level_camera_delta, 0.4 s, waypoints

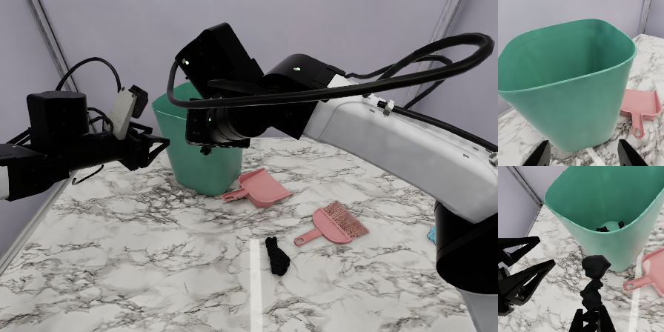R -75 261 416, -42 57 71, 91 31 29, 9. L -201 321 481, 54 32 78, 79 13 -60, 53. Camera 568, 1 64 77, 100 -1 0

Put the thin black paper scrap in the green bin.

R496417593529486535491 L568570473489514504499
